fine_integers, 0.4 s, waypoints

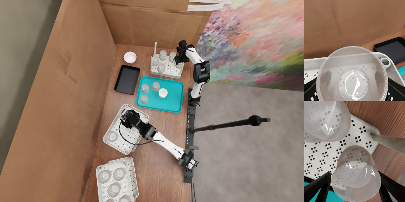R 138 -597 109, 6 -13 -99, -93 -37 -1, 68. L 515 -32 299, 76 -41 -51, -48 -88 -1, 70. Camera 314 125 1310, 3 -27 -96, -99 -11 0
13756,-59661,10932,25373,-17165,1795,6789,51455,-3198,29941,24603,-6323,14111,7037

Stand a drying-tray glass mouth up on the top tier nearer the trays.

13868,-60040,11128,25222,-17221,2051,6467,50796,-3459,29281,24571,-6460,13800,5516
